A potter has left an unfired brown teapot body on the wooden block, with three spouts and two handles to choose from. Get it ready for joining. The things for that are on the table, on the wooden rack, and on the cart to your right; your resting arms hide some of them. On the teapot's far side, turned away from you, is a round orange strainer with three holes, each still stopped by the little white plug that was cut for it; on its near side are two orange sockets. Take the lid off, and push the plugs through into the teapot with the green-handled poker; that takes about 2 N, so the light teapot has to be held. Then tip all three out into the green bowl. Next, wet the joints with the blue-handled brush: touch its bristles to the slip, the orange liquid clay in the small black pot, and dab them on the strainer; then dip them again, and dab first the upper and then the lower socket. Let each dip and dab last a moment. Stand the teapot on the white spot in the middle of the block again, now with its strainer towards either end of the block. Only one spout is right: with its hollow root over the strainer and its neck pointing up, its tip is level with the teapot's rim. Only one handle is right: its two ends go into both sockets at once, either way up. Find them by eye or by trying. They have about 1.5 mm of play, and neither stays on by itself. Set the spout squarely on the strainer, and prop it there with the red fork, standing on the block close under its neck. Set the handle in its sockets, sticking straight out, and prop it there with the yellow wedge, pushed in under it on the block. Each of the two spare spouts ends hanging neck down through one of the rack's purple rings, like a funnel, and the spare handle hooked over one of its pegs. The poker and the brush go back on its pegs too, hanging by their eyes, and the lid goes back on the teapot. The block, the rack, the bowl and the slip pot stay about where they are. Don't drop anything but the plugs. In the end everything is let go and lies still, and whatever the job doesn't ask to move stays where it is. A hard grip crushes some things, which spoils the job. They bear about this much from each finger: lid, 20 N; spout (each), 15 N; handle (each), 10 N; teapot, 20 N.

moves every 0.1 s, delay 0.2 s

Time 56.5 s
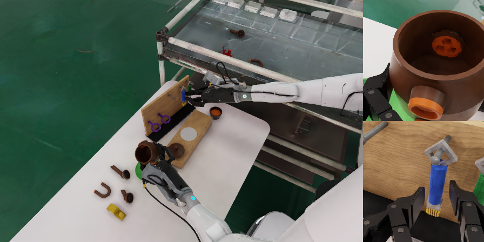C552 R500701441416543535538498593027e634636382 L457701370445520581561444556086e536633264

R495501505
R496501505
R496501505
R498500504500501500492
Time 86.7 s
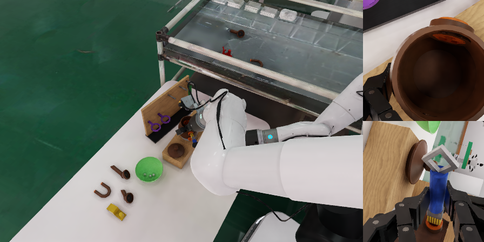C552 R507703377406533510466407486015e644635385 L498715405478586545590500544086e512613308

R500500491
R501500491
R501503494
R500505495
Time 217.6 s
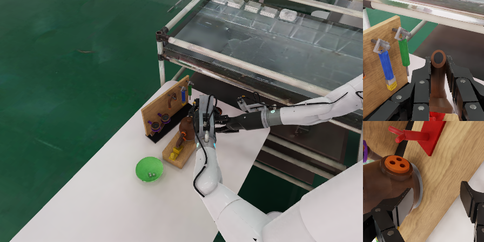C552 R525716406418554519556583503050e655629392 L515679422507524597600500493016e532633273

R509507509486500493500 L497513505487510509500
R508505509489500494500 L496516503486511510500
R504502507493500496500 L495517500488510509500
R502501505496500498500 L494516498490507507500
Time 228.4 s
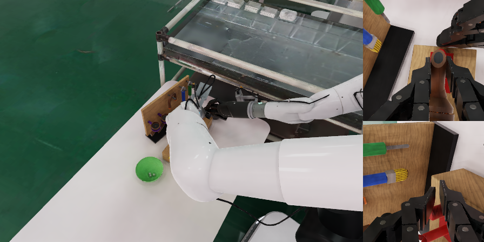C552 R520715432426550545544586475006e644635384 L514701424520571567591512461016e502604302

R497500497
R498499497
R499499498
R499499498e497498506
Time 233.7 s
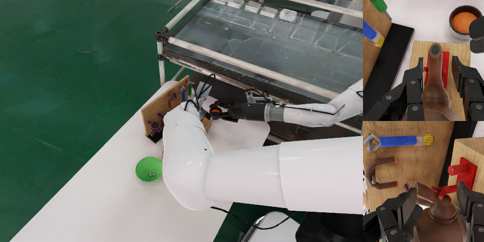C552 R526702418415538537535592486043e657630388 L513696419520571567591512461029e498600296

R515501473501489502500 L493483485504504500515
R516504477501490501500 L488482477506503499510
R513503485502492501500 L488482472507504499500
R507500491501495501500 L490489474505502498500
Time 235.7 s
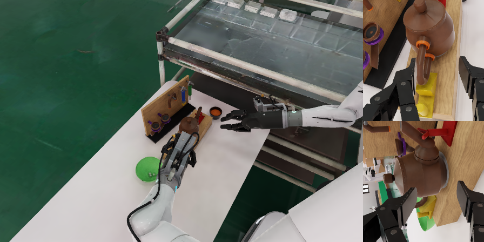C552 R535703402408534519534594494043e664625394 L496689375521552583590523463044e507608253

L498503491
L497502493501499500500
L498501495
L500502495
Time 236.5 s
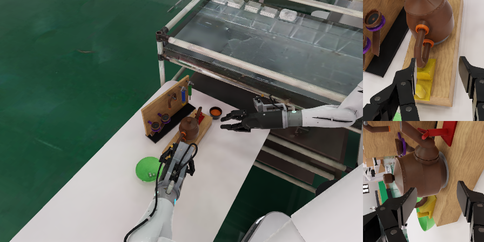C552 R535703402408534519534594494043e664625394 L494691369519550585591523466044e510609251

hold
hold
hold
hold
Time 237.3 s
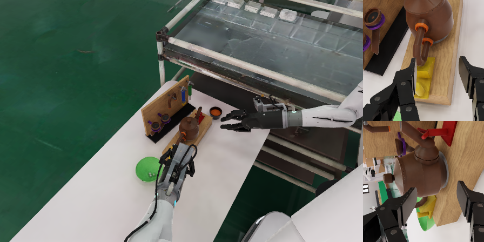C552 R535703402408534519534594494043e664625394 L494691368519550585592523467044e510609250

hold
hold
hold
hold
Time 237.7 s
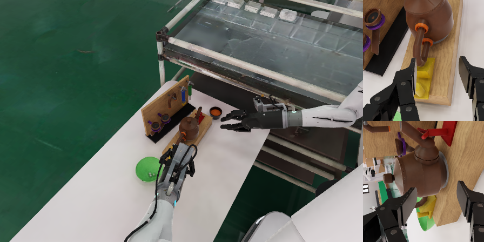C552 R535703402408534519534594494043e664625394 L494691368519550585591523467044e510609250

hold
hold
hold
hold
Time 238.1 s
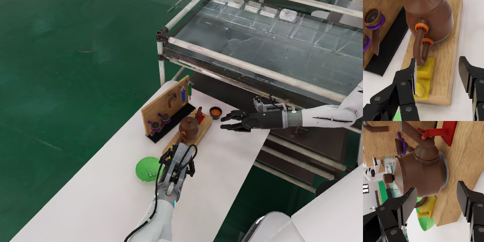C552 R535703402408534519534594494043e664625394 L494691368519550585591523467044e510609250

done
